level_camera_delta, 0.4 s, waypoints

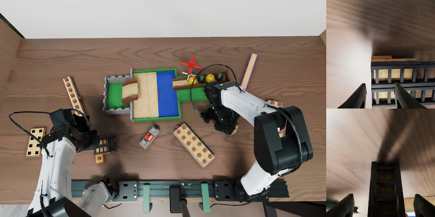R 273 755 187, 43 87 -24, 49 0 87, 56. L -298 728 126, -3 99 16, 98 0 19, 29. Camera 806, -2 94 34, 100 2 0

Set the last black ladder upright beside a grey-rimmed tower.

R502500500500501500461 L500500500500500500499
